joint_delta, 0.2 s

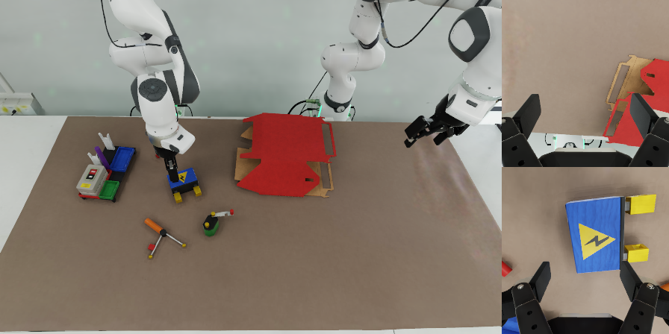R joints 12 -5 5 -137 -1 134 -88, 467 -267 71, 1 -2 -100, 96 28 1, 81. L joints -1 1 2 -92 -4 89 -4, 546 439 313, -9 -8 -99, 15 -99 6, 88. Camera 1059 -56 891, -60 5 -80, 3 100 4

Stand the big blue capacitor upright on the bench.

R510525506527513495460499
